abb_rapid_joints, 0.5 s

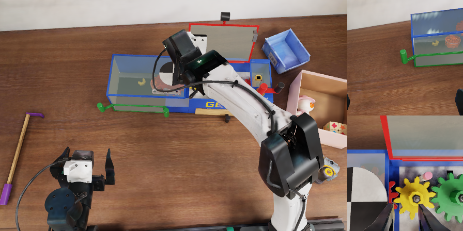R joints 31 117 99 -45 21 32, 458 -47 156, 54 -8 -84, -12 -99 2, 24. L joints 0 1 8 -23 2 8, 225 241 170, 96 -3 -29, -7 -99 -13, 99. Camera 28 23 885, 37 -1 -93, -5 -100 -1
T_ROB_R: MoveAbsJ [31.0,116.7,99.0,-45.1,20.9,32.0], vmax, fine, tool0;
T_ROB_R: g_MoveTo 24.2;
T_ROB_L: MoveAbsJ [-0.5,0.9,7.7,-23.4,1.5,7.8], vmax, fine, tool0;
T_ROB_L: g_MoveTo 99.1;

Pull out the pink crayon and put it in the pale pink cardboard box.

T_ROB_R: MoveAbsJ [27.9,111.4,86.8,-30.6,21.3,26.0], vmax, fine, tool0;
T_ROB_R: g_MoveTo 23.6;
